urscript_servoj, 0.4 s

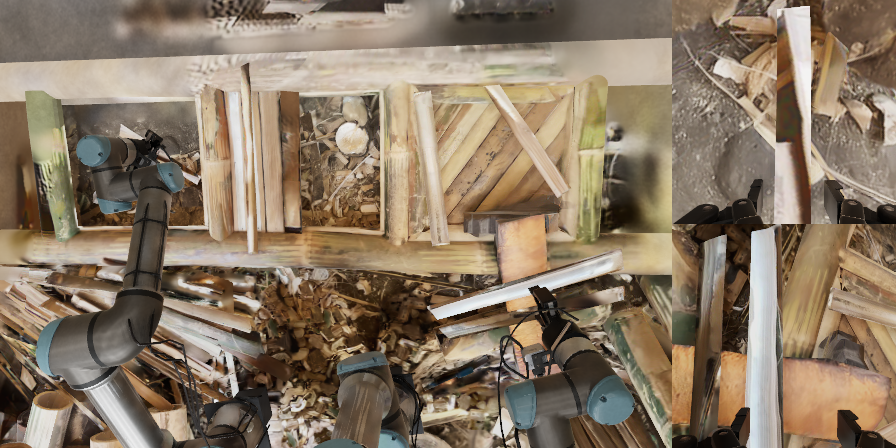R joints 3 -90 122 -117 -70 -4, 248 -605 295, 34 11 -94, 93 10 35, 72. L joints 89 -25 62 -127 -90 -46, 802 335 15, 0 0 -100, -71 71 0, 53. Camera 586 -403 1446, -7 17 -98, -21 -97 -15
servoj([0.0590, -1.5717, 2.1265, -2.0358, -1.2229, -0.0692]) # right
rq_move(46) # right
servoj([1.5538, -0.4380, 1.0752, -2.2174, -1.5685, -0.7963]) # left
rq_move(102) # left

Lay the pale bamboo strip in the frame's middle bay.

rq_move(45) # right
servoj([1.5545, -0.4741, 1.0796, -2.1875, -1.5678, -0.7965]) # left
rq_move(101) # left
